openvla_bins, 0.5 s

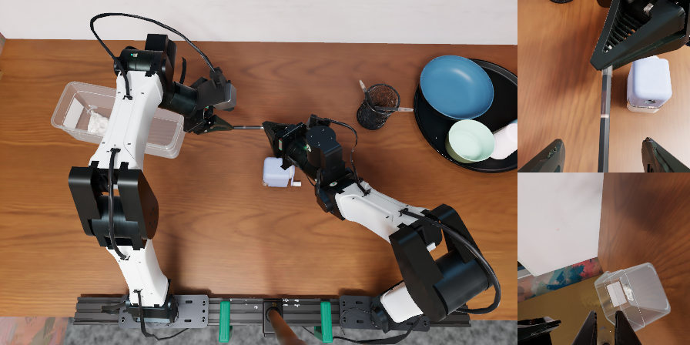R 21 -103 816, -64 -56 52, 5 65 76, 9. L -67 -118 775, 74 22 63, 1 94 -34, 43. Camera 895, 1 -33 -94

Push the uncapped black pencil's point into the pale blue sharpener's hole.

128 128 128 128 128 128 0 137 131 140 127 129 130 104
